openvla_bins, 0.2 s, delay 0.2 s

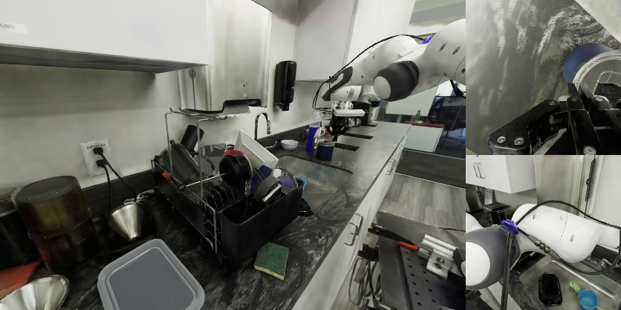R 592 -90 1035, 2 94 33, -99 -2 12, 7. Camera 402, -1 -94 -34

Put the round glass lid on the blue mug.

128 128 128 128 128 128 1
